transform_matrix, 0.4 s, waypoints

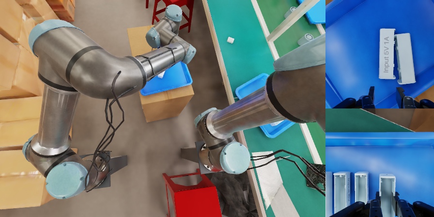R 266 -663 69, 0 0 -100, 92 40 0, 23. L 617 -139 -2, -1 1 -100, 44 90 0, 40. Camera 68 -3 764, 27 -9 -96, -11 -99 6
right matrix: -0.397 0.918 -0.001 0.266 0.918 0.397 0.004 -0.663 0.004 0.001 -1.000 0.069; gripper: 0.023
left matrix: -0.896 0.444 -0.008 0.617 0.444 0.896 0.005 -0.139 0.009 0.001 -1.000 -0.002; gripper: 0.040

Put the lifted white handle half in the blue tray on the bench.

right matrix: -0.399 0.917 -0.001 0.258 0.917 0.399 0.003 -0.667 0.003 0.000 -1.000 0.027; gripper: 0.000
left matrix: -0.896 0.444 -0.008 0.610 0.443 0.896 0.008 -0.136 0.010 0.004 -1.000 -0.047
